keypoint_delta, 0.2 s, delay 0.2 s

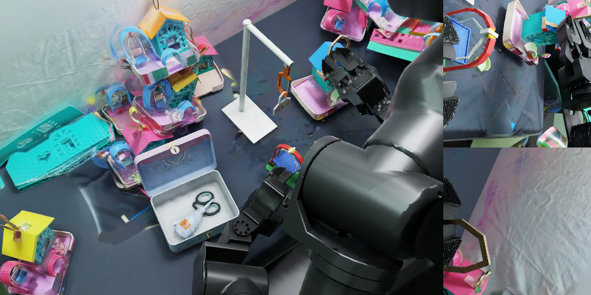R 260 918 719, -43 21 88, 73 -49 48, 6. L 161 991 438, 57 42 71, 76 5 -64, 25. Camera 1084, 0 89 46, 100 0 0

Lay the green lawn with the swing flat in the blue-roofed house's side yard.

R551500469485499491475505489 L500500500496500501503501496
